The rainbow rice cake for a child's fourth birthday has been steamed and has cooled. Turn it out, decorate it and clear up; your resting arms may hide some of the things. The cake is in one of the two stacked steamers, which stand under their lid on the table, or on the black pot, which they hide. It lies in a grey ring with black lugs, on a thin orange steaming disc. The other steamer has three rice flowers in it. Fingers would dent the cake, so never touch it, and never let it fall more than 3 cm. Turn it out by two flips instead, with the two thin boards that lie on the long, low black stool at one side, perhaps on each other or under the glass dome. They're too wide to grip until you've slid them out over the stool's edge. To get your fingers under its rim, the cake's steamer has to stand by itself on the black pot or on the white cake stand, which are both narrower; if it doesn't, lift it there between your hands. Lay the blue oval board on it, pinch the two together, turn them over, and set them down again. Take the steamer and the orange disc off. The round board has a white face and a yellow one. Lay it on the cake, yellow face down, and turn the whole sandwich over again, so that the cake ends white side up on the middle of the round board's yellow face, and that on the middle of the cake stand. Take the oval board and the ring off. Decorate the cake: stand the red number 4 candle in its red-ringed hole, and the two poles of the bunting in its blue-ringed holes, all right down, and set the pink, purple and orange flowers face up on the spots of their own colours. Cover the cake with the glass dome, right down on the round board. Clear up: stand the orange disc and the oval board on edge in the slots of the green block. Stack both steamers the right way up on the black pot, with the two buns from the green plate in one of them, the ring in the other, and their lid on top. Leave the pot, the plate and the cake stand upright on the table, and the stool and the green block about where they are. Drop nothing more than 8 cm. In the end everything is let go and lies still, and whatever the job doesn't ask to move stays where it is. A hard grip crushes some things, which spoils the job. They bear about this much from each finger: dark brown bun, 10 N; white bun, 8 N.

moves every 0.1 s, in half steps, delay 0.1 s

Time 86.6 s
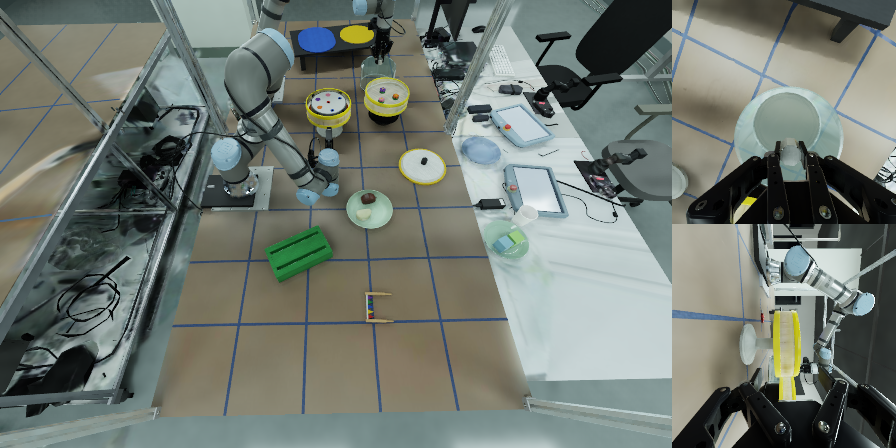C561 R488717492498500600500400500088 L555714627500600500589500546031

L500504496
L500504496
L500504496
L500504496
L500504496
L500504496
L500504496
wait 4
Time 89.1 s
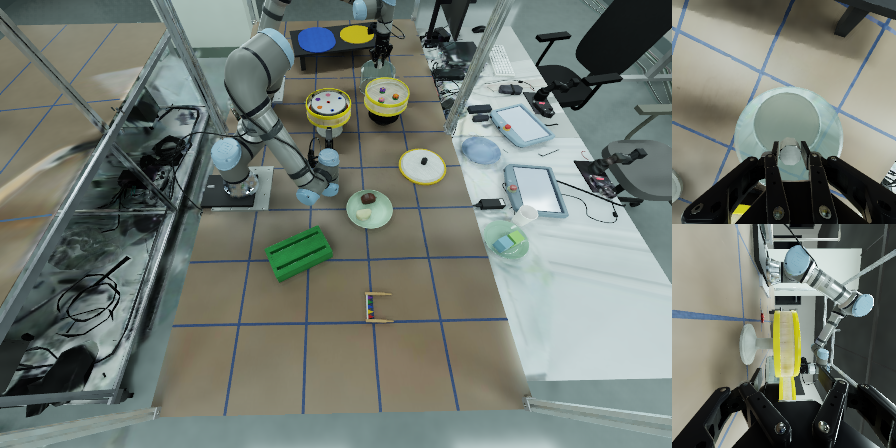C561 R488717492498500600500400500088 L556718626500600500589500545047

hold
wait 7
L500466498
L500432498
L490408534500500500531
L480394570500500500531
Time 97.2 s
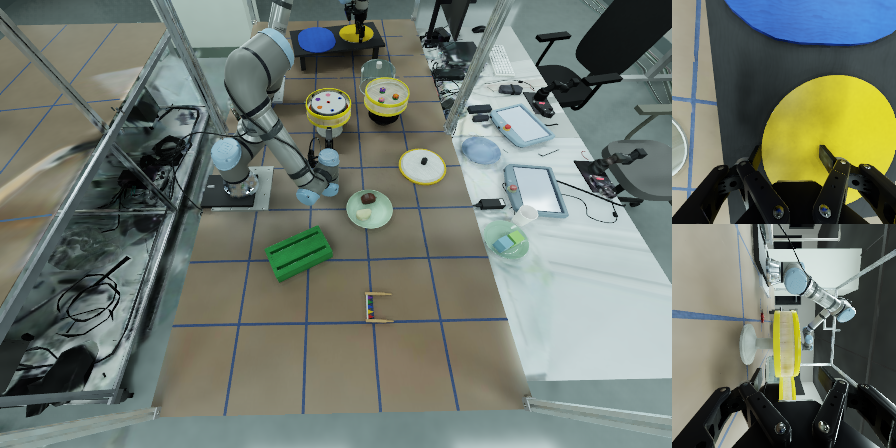C561 R488717492498500600500400500088 L531725708499600508481492598088

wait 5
L502500500
L500500512
L498500524
L494500536
L492500546
L490500548
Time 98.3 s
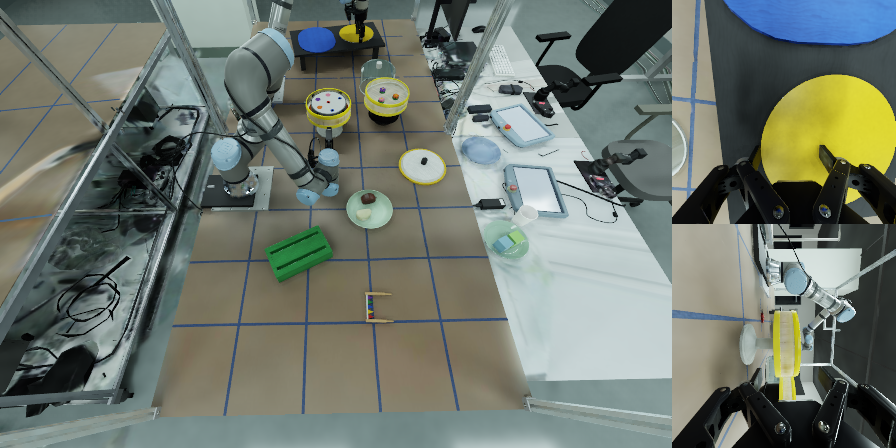C561 R488717492498500600500400500088 L531725709499600508481492598088

L492500546
L492500542
L492500540
L494500536
L494500534
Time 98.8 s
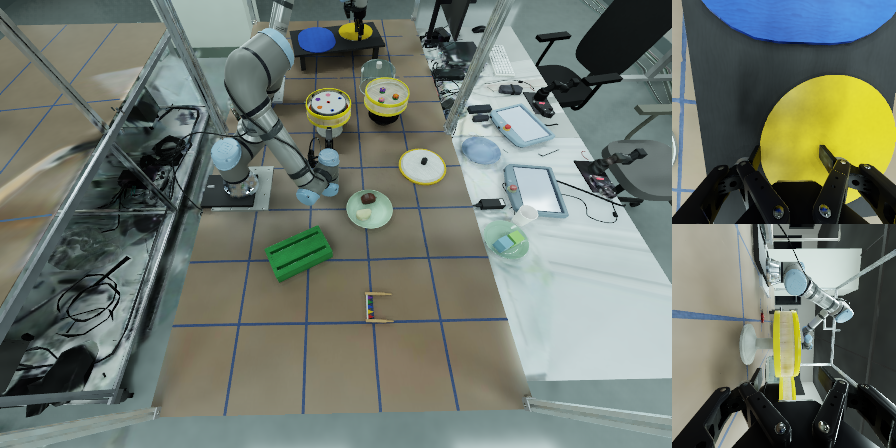C561 R488717492498500600500400500088 L530725715499600508481492598088

L494500532
L494500528
L494500526
L496500524
L496500522
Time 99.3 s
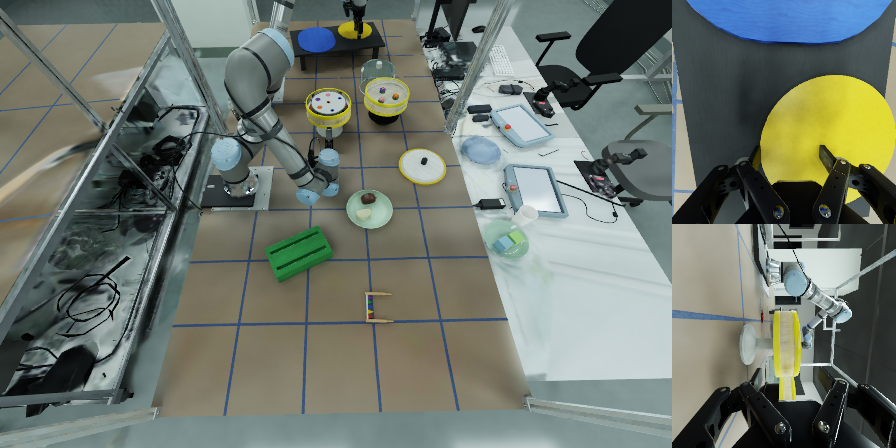C561 R488717492498500600500400500088 L529725719499600508481492598088

L496500520
L496500520
L496500518
L498500516
L498500516
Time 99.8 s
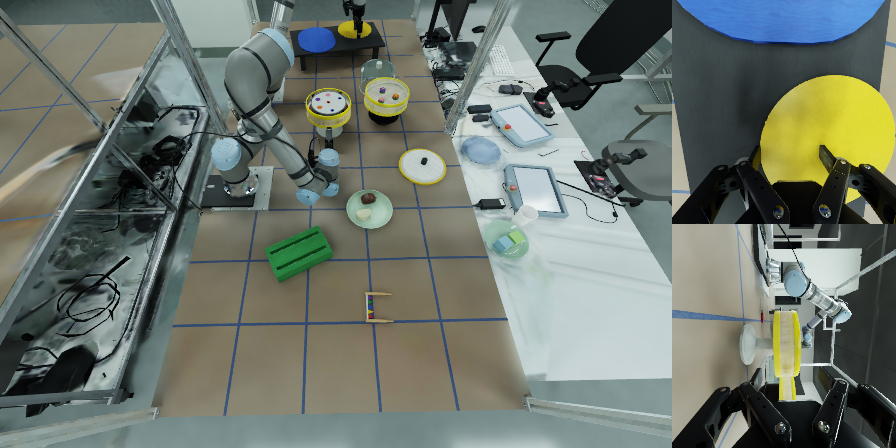C561 R488717492498500600500400500088 L529725721499600508481492598088

L498500514
L498502514
L498502514
L498502514
L498500514
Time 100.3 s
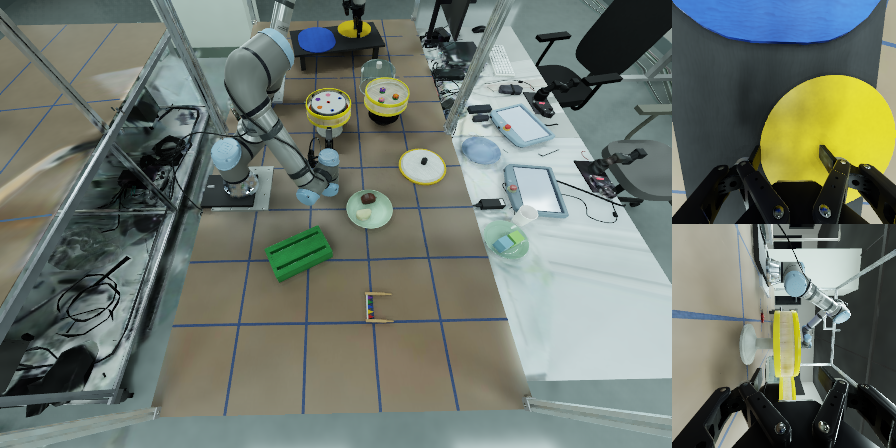C561 R488717492498500600500400500088 L529725722499600508481492598088

L498500514
L498500512
L498500512
L498500512
L498500512
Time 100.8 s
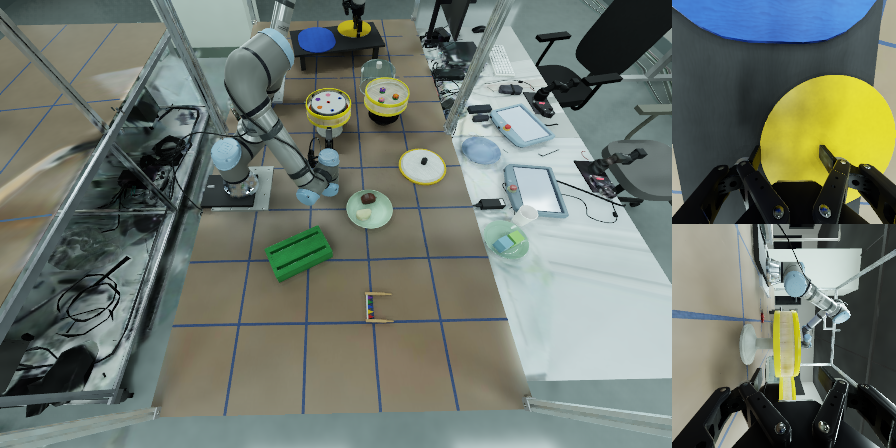C561 R488717492498500600500400500088 L528725724499600508481492598088

L498500510
L498500508
L498500506
L498500506
L500500504
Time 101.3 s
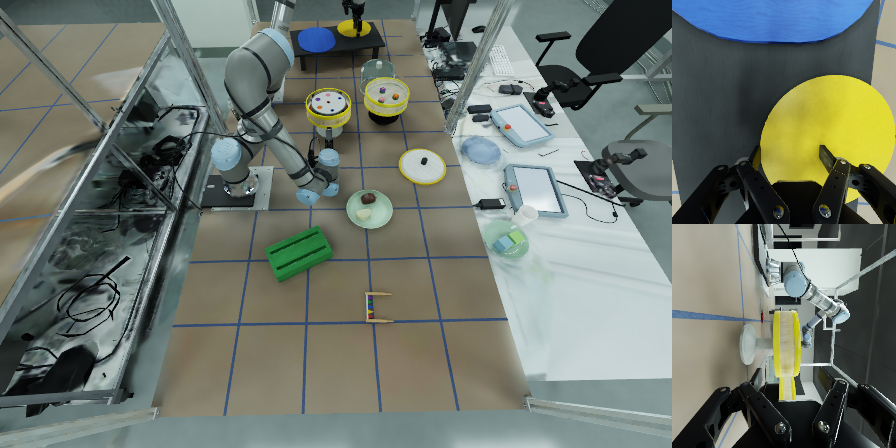C561 R488717492498500600500400500088 L528725725499600508481492598088

hold
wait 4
L502460490
L504420482
L504422482
L504434486
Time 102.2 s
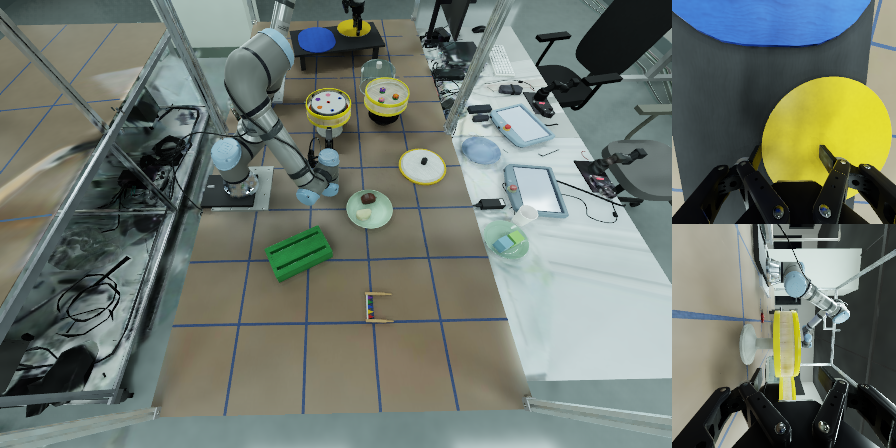C561 R488717492498500600500400500088 L528722725498600507481493598088

L502458490
L502476494
L502488496
hold
hold
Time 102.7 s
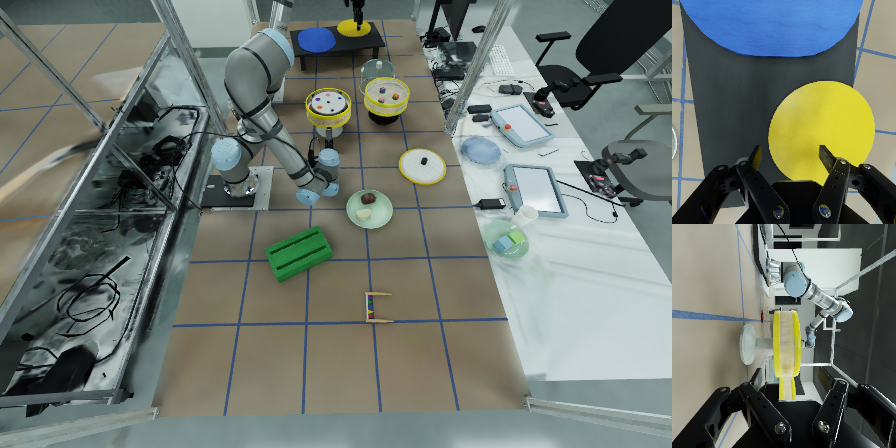C561 R488717492498500600500400500088 L528715723498600507481492598088

hold
hold
L500504502
L500504502
L498504500
L498504500
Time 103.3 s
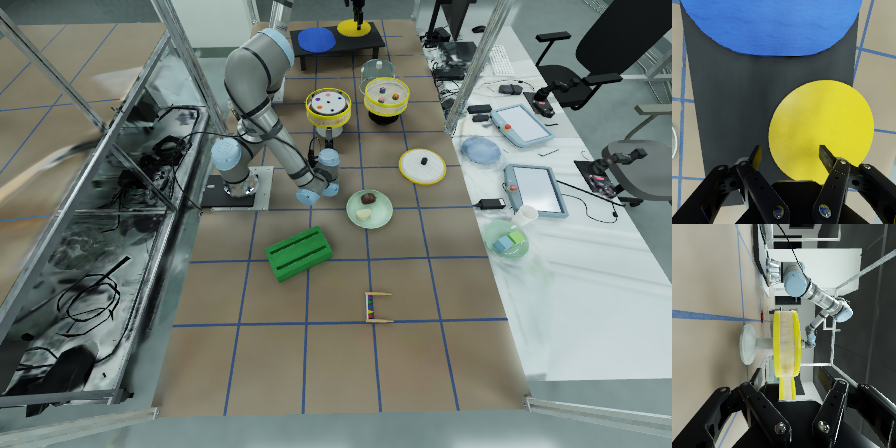C561 R488717492498500600500400500088 L529714723499600508481492598088

L498504500
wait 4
L490500496
L470494482
L436486462
L400476439
L361474413
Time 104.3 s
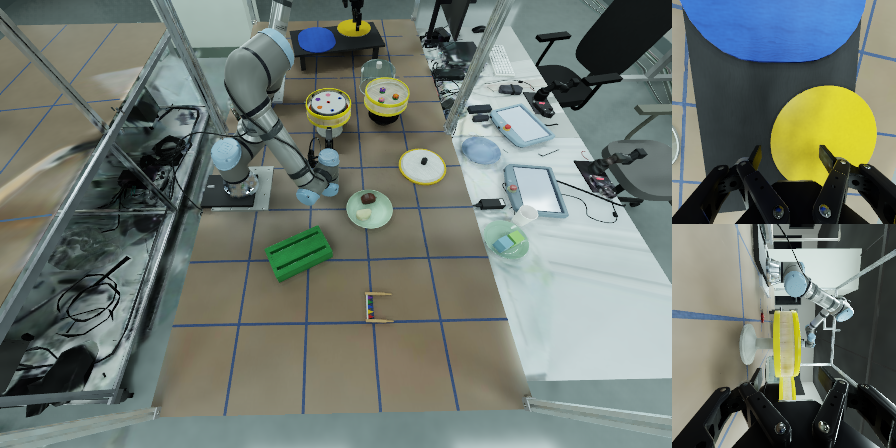C561 R488717492498500600500400500088 L525715721498600507481493598088

L329478387
L307488365
L293500347
L339504379
L341518373
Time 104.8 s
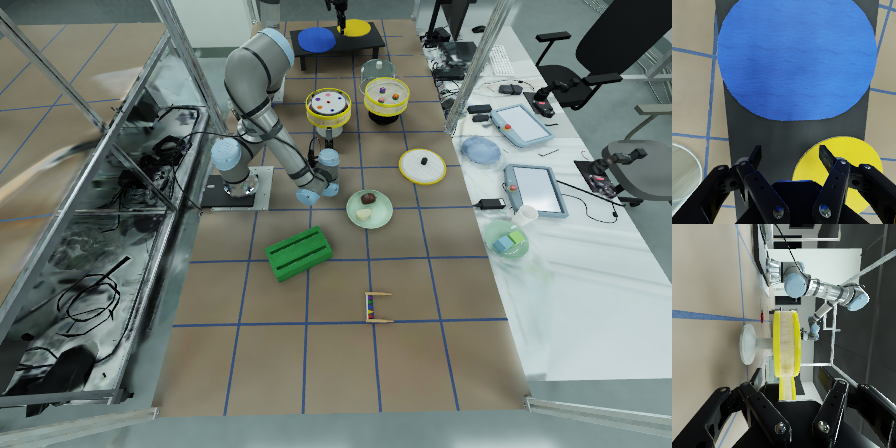C561 R488717492498500600500400500088 L500712704498600507481492598088

L347528373
L351536371
L365540381
L395534407
L432524436
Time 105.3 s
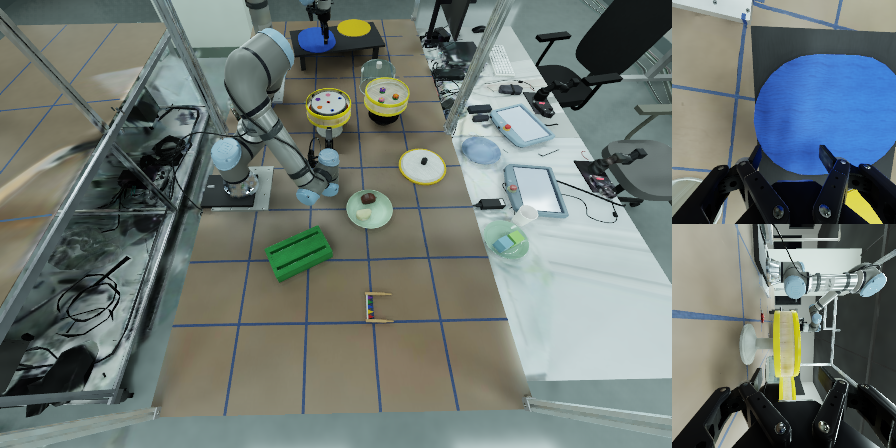C561 R488717492498500600500400500088 L477717685498600507481492598088

L460514462
L480506480
L492502492
L498498498
L500498500
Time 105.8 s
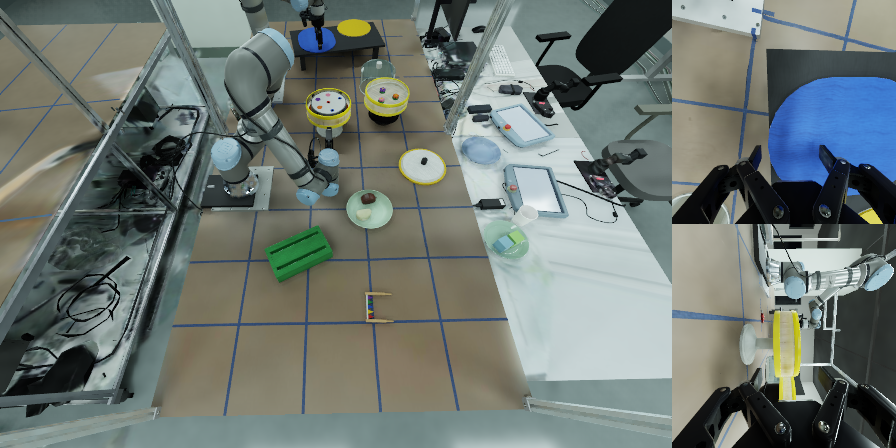C561 R488717492498500600500400500088 L470719679498600507481492598088

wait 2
L502510500
L504520500
L506532498
L506532498
L506528498
L504524498
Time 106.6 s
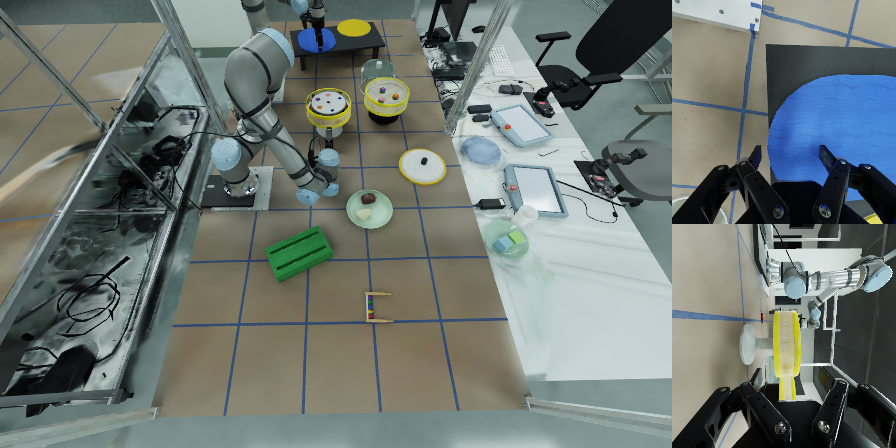C561 R488717492498500600500400500088 L471722679498600508481492598088

L502516504
L500510510
L498506522
L494502532
L492500540
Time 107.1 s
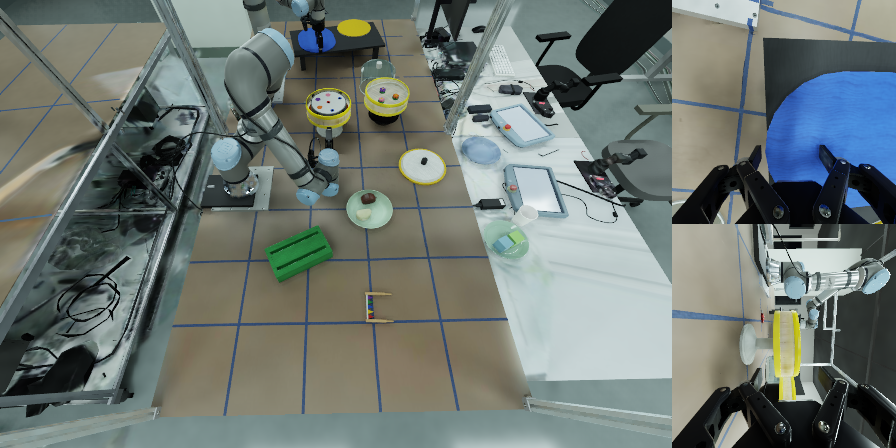C561 R488717492498500600500400500088 L471725680498600507481492598088

L494498546
L494498546
L494498544
L494498538
L494498534
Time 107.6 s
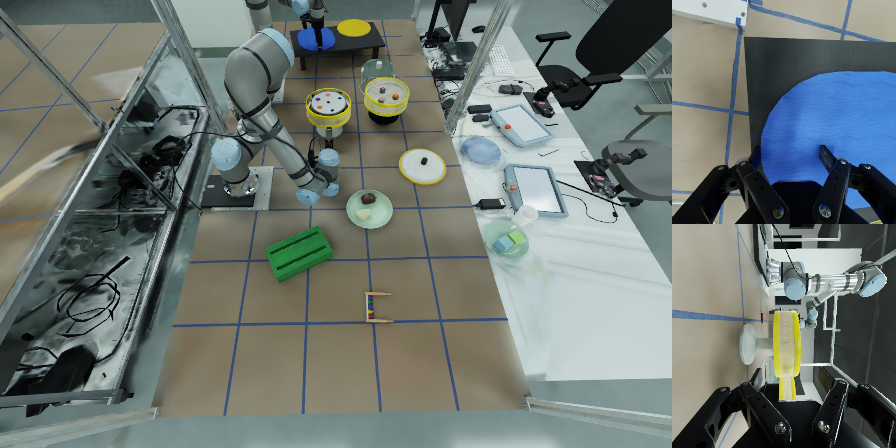C561 R488717492498500600500400500088 L469725686498600507481492598088

L494498532
L496498530
L496498528
L496498526
L498498524
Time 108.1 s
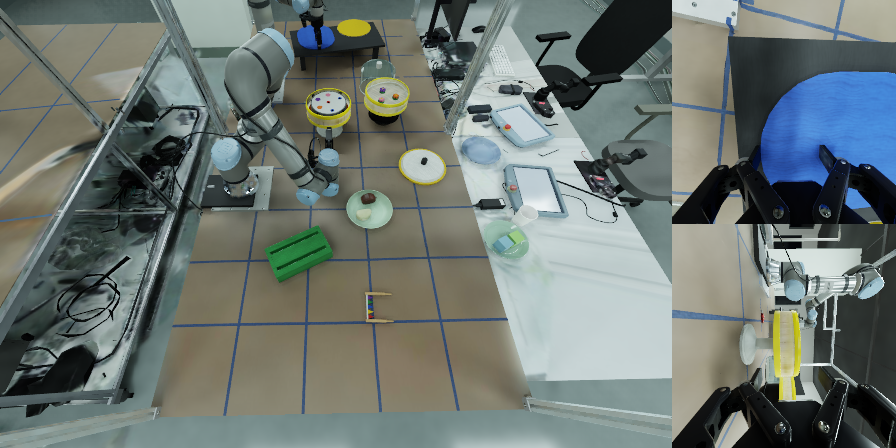C561 R488717492498500600500400500088 L469725690498600507481492598088

L498498522
L498498520
L498498518
L498498516
L498498514
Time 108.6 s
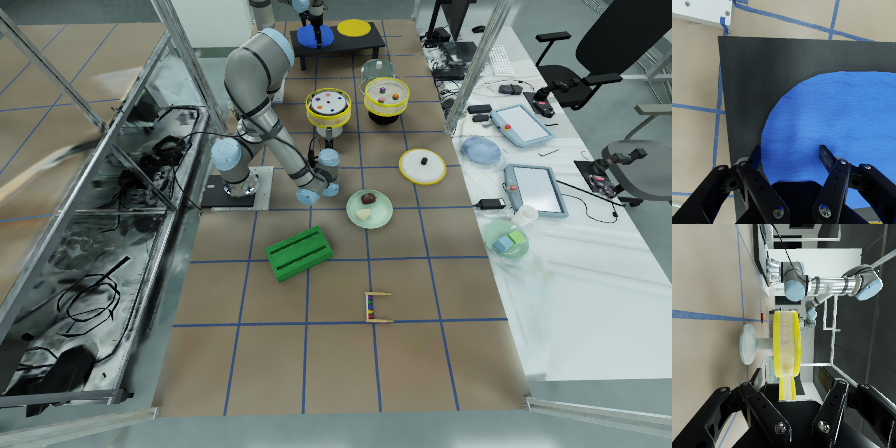C561 R488717492498500600500400500088 L468725693498600507481492598088

L498498514
L500498512
L500498512
L500498512
L500498512
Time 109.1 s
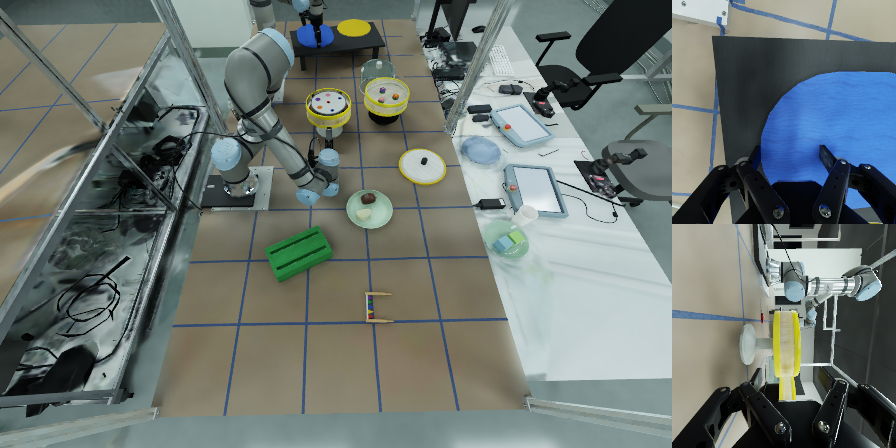C561 R488717492498500600500400500088 L468725695498600507481493598088

L500498512
L500498510
L500498510
L500498510
L498498510
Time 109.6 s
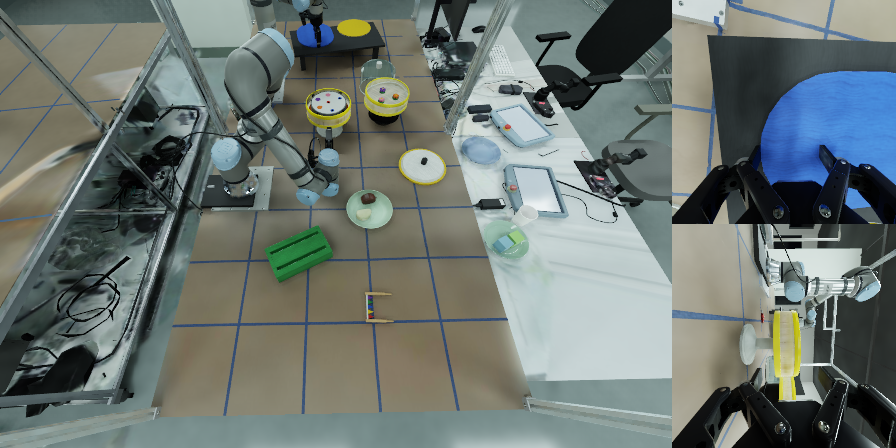C561 R488717492498500600500400500088 L467725696498600507481493598088

L498498510
L500498510
L500498508
L500498506
L500498504
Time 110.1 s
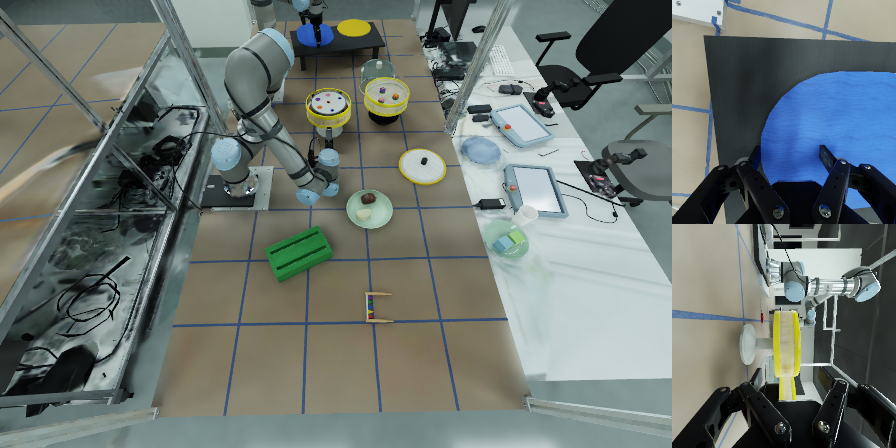C561 R488717492498500600500400500088 L467725697498600507481493598088

L502498504
L502498502
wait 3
L502458492
L504418484
L504396484486500502460
L504386484472502502460
L502388486458504502460
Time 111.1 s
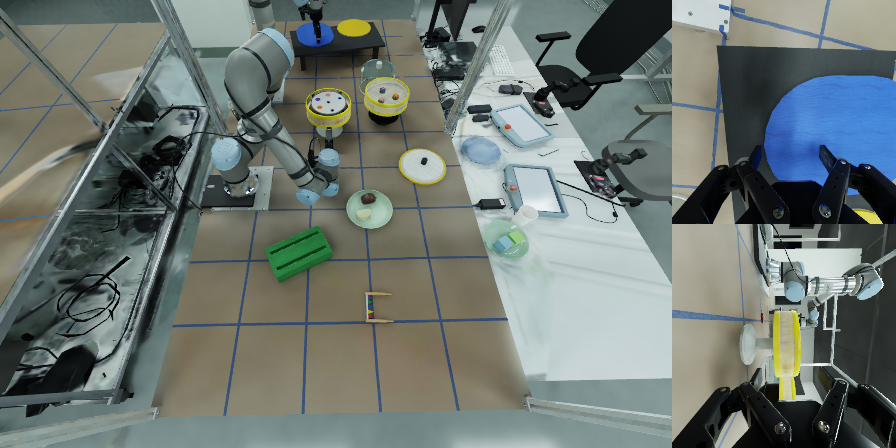C561 R488717492498500600500400500088 L468718696498600506481494598088

L500390490450504500490
L500416492458502500464
L500444494470502500481
L500468496482500500489
L500484498492500500489
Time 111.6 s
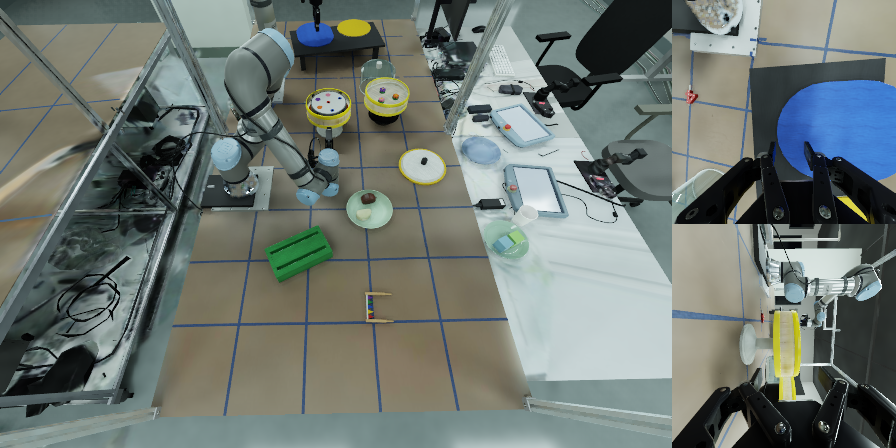C561 R488717492498500600500400500088 L468704695497599485482514597043

L500492498
hold
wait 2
L498500502496500498500
L494506504488498498500
L488512510476496496500
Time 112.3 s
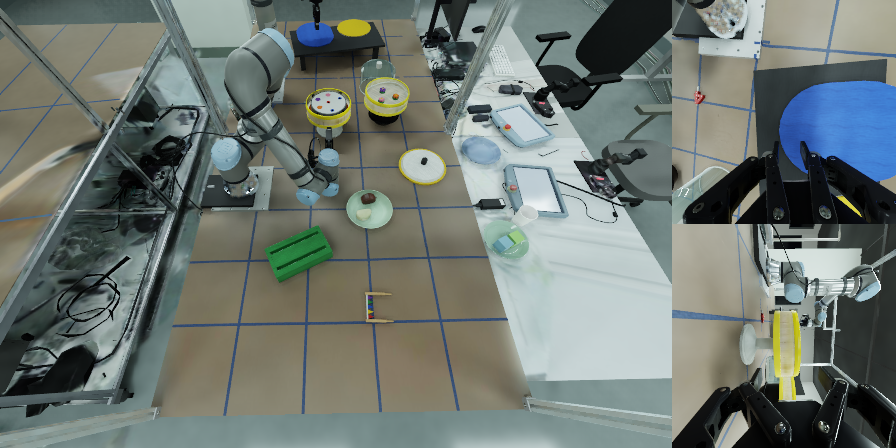C561 R488717492498500600500400500088 L468702695498598483482517597036

L480520518460492494500
L474524526444486490500
L468524536430480484500
L464518546418474474500
L462508562410466467500
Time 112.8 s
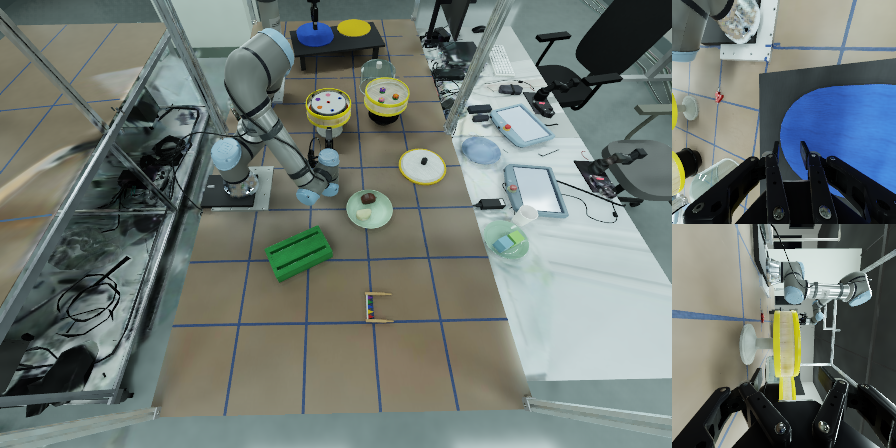C561 R488717492498500600500400500088 L465705698503592461479539590036

L458496580406456457500
L455482604406446449500
L447472628410436443500
L437466652416426439500
L425464672422420438500
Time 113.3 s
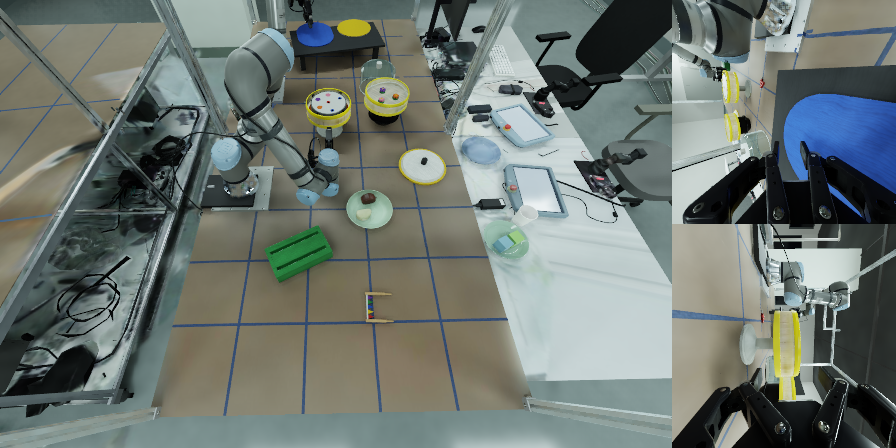C561 R488717492498500600500400500088 L458704710534560427476580555036

L413468685432416440500
L401474691440416444500
L395482683448420450500
L395490667458428458500
L405496641466440466500
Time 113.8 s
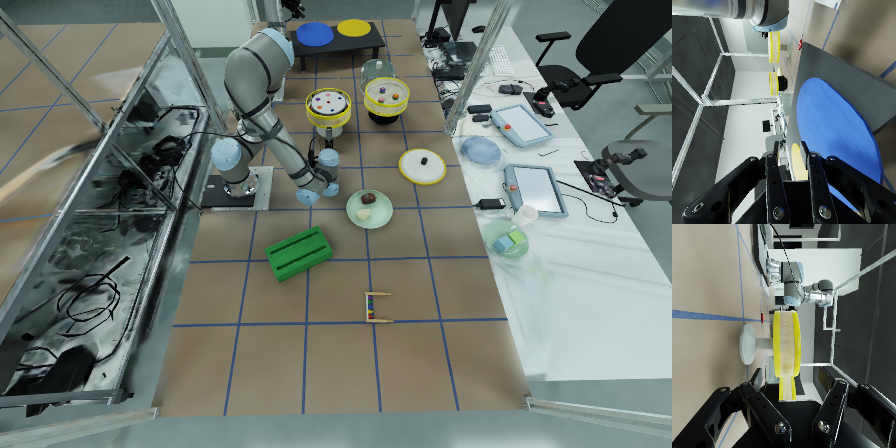C561 R488717492498500600500400500088 L446699737576517437489598514036

L425500604476456476500
L448502568486472486500
L468504538492484492500
L484504520496492496500
L492504508
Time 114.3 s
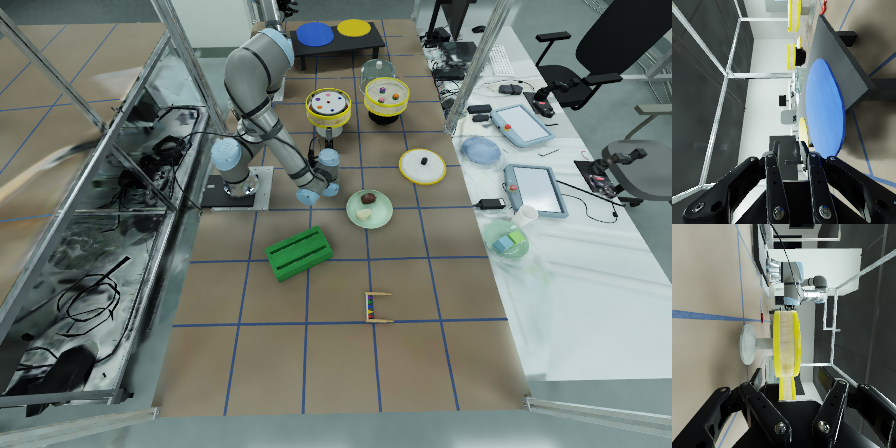C561 R488717492498500600500400500088 L436699751589501454499600501036

L496504504
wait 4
L502514500
L502524498
L504536498
L506542496
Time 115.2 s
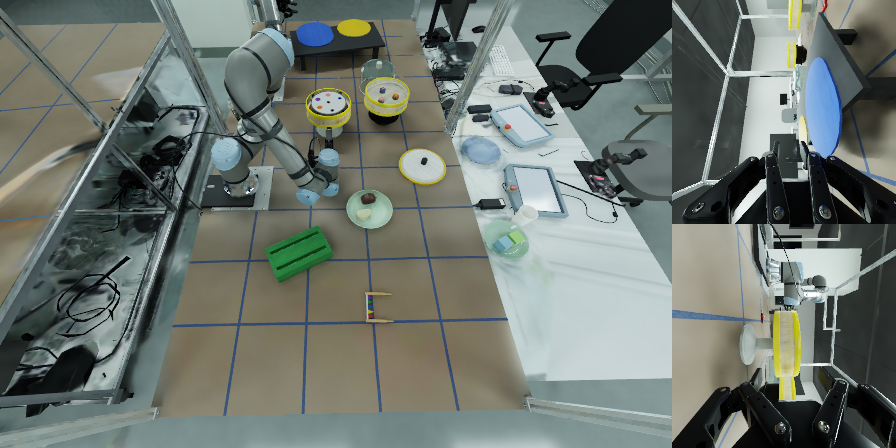C561 R488717492498500600500400500088 L435700752589500455500600500036

L506546496
L508548494
L508544494
L508546494
L508546494
